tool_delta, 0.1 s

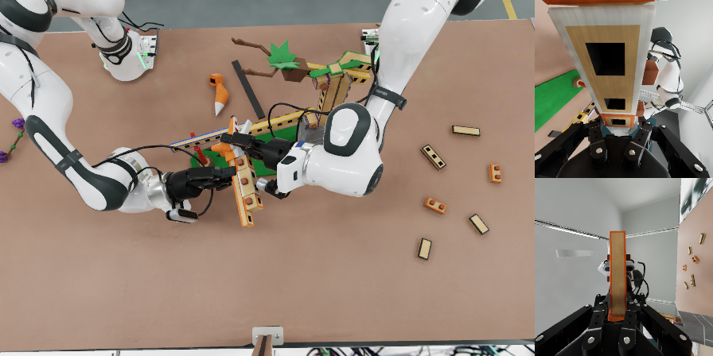R -90 701 268, 92 -38 6, 38 92 7, 31. L -101 700 347, -85 34 40, -39 -92 -6, 67. Camera 1046, -2 94 34, 100 2 0

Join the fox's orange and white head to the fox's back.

R500500500500500500469 L500501500500500500496
